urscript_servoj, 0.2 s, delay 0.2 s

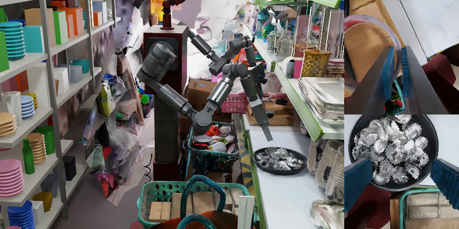R joints 147 -73 52 98 37 -111 -141, 445 -336 151, 41 4 -91, 9 -100 0, 66. L joints -138 -99 145 -91 -23 112 -38, 451 137 168, 29 -4 -96, -42 -90 -9, 8. Torso joints 360. Base. Camera 249 -1894 792, -12 93 -34, 99 13 0
servoj([2.5589, -1.2658, 0.9003, 1.7187, 0.6423, -1.9351, -2.4595]) # right
rq_move(27) # right
servoj([-2.4074, -1.7330, 2.5351, -1.5798, -0.4087, 1.9623, -0.6617]) # left
rq_move(226) # left
set_torso([0.360])
set_base([0.000, 0.000, 0.0000])

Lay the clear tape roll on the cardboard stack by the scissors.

rq_move(31) # right
servoj([-2.4082, -1.7205, 2.5361, -1.5895, -0.4192, 1.9665, -0.6617]) # left
rq_move(255) # left
set_base([0.000, 0.000, 0.0003])
